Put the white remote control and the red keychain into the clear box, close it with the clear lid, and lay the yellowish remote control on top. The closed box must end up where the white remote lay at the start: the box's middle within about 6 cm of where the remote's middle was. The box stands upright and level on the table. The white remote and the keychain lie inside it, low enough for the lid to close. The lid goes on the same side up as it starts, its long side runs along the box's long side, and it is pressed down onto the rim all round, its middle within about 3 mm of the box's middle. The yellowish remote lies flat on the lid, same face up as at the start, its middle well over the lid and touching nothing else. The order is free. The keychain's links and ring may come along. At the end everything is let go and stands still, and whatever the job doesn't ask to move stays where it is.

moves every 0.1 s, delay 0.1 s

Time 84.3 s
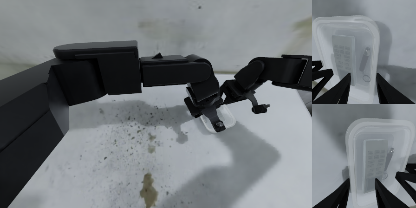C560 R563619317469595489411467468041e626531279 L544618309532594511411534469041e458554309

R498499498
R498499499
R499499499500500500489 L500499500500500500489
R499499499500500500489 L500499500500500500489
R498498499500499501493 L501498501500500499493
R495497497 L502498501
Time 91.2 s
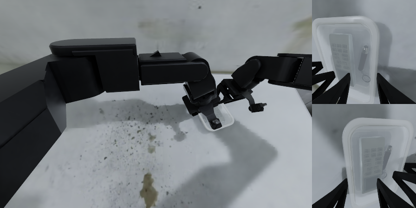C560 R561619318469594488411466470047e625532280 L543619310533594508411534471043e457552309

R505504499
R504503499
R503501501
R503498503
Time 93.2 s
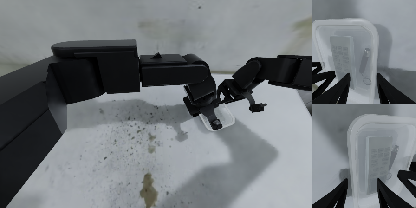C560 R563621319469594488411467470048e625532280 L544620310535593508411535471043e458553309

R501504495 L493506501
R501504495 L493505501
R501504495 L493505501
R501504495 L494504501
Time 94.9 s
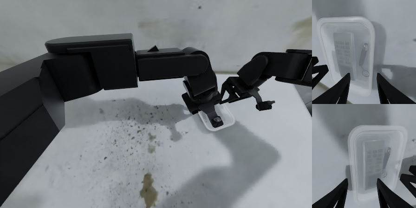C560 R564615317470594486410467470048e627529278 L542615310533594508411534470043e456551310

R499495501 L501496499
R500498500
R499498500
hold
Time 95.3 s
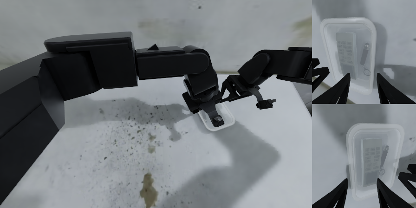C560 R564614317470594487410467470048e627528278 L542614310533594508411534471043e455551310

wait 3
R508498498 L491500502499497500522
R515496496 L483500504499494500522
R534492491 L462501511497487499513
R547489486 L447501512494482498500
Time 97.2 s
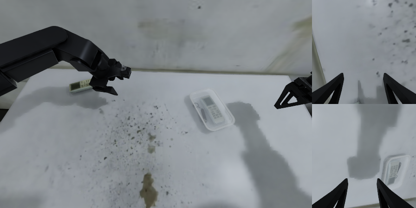C560 R601602304468594487411465470048e642518248 L461610332531594510479517404065e390546283

R505502500 L426508519492475500500
R503501500 L426507519492475500500e486495483
L428505519492476500500e490496487
L431506518493476499500
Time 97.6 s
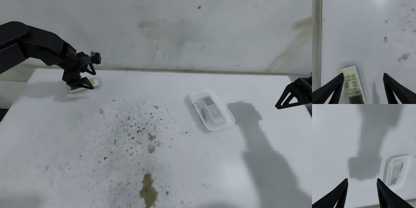C560 R603603305469594487410466471048e642518248 L436610339531595510510507401065e383542276

L446508512494482501500
L461506508496487501500
L482503504498494500500
L491502502499497500500
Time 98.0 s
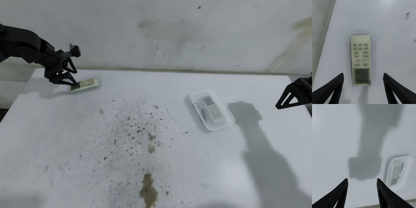C560 R603603305469594487410467471048e642518248 L419612343529595509530500405065e382541274

L496502501
L496502501
L496502501
L496502500
L498502500
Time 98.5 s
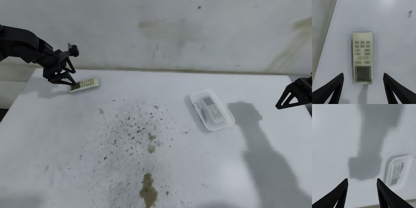C560 R603603305469594487410467471048e642518248 L417612343529595510531500405065e382541274

hold
hold
hold
hold
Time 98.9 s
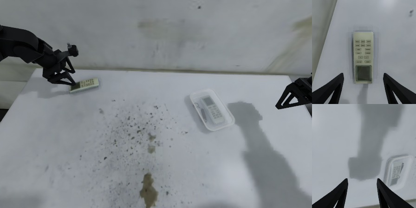C560 R603603305469594487410467471048e642518248 L417612343529595510532500405065e382541274

hold
L502505500
L502510501500499501500
L504517502
L508523501499500501500
L510522499
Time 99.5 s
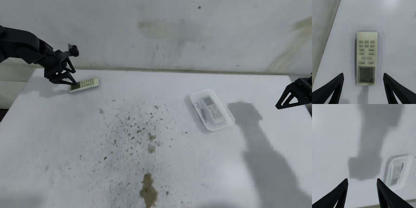C560 R603603305469594487410467471048e642518248 L417615345529595512534501406065e382542274

L507518499
L504515500
L505515499
L505513499
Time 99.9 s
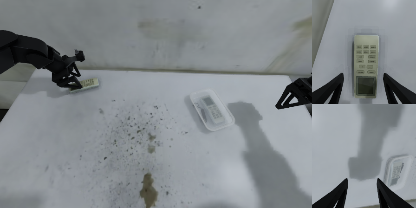C560 R603603305469594487410467471048e642518248 L419620345529595511534500406065e384545276

L505512499
L503509499
L504510498
L504511499
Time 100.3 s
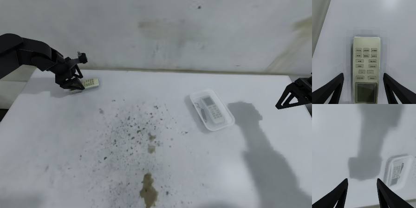C560 R603603305469594487410467471048e642518248 L420623345529595511534500406065e385546277

L505511498
L504508498
L502506498
L502505498
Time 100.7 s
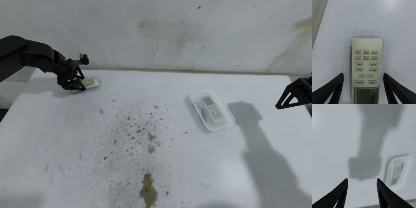C560 R603603305469594487410467471048e642518248 L421624346529595511534500406065e386547278

L503505498
L503504498
L503504498
L503503499
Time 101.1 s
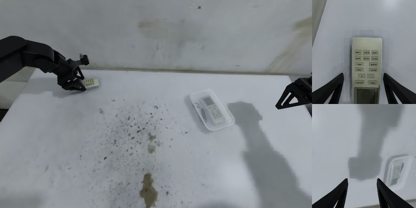C560 R603603305469594487410467471048e642518248 L421625345529595511534500406065e386547278

L501502499
hold
hold
hold
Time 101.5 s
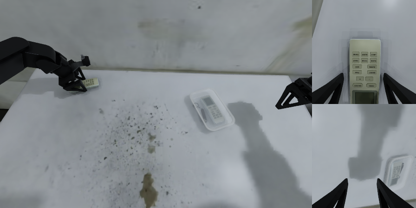C560 R603603305469594487410467471048e642518248 L421626345529595510533500406065e387548278

hold
L500499500500499500460
L500499500500499500460
L501499499500500499460
L501499499500500499460
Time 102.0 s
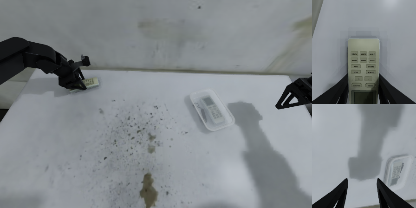C560 R603603305469594487410467471048e642518248 L421626345528595511534500406043e387548278

L501499500500500499460
L500499500500500500460
L498492499
L495486498
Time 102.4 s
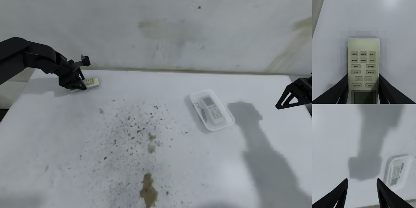C560 R603603305469594487410467471048e642518248 L421626345528595510534500406043e386547277

L500476496
L505469496
L531474493502504499490
L554479492502505499490
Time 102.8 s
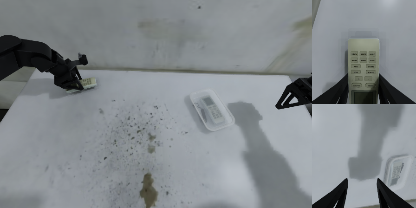C560 R603603305469594487410467471048e642518248 L422621342527596508536498407043e384546275

L573484487502508498490
L581488484502509498490
L585492480500509497490
L584492478500509497490e523524516
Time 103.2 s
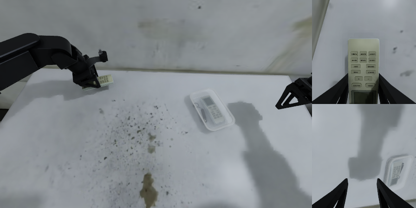C560 R603603305469594487410467471048e642518248 L441615340526596511534501406043e385547276

L581490480501509497490e527525518
L582488481501508496490
L579486484501507497490
L578487483501507498490
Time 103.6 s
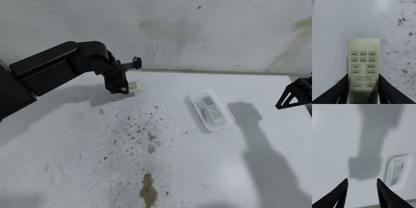C560 R603603305469594487410467471048e642518248 L474614331528596507526499403043e398558284

L577488482501508499490
L577489482502508498490
L576489483502507498490
L574489482501506499490e555497529
